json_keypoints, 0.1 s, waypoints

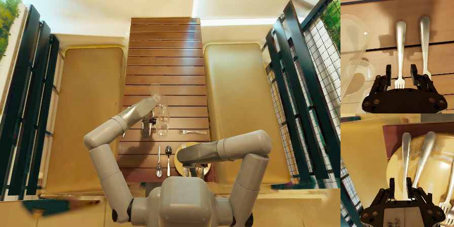R 221 -140 97, -1 -40 -92, 3 91 -40, 20. L 483 189 56, -1 1 -100, 5 100 1, 34. Camera 68 54 1231, 39 0 -92, 4 -100 1
{"right": {"points": [222.2, -91.8, 206.4, 220.1, -158.5, 104.7, 221.2, -121.8, 88.5]}, "left": {"points": [484.0, 188.6, 175.6, 483.9, 216.4, 55.8, 481.5, 162.6, 55.5]}}

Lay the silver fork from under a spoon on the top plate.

{"right": {"points": [222.6, -91.3, 209.6, 220.8, -157.6, 107.7, 221.7, -121.7, 91.9]}, "left": {"points": [485.0, 188.8, 173.9, 483.4, 215.9, 53.9, 481.3, 161.1, 54.0]}}
